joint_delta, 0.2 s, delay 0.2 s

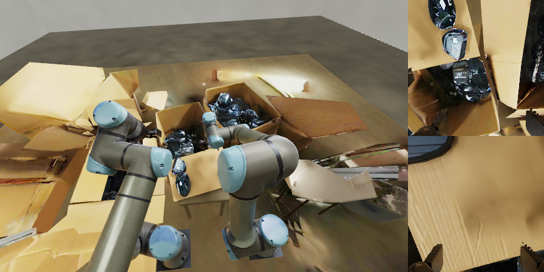R joints 98 -74 110 -129 -93 11, 528 -29 427, 6 -4 -100, 4 100 -4, 87. L joints 73 -126 112 -104 -82 -14, 377 281 763, 49 -1 -87, 1 100 0, 87. Camera -123 53 1306, 66 -4 -75, -9 -100 -3

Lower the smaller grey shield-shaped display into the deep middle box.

R403340684504522476499 L500500500500500500501
